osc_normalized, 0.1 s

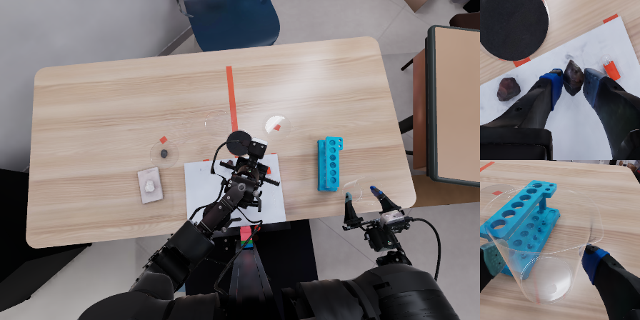R 144 -328 83, 97 14 -18, 14 -99 -1, 67. L 260 -43 56, 44 -25 -86, -44 -90 3, 18. Camera 142 10 752, 19 -2 -98, -10 -99 0

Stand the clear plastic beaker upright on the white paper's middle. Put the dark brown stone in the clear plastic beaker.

[0.050, 0.060, 0.103, -0.068, -0.025, 0.010, -0.33, 0.025, 0.003, 0.150, -0.179, 0.004, -0.019, 0.75]
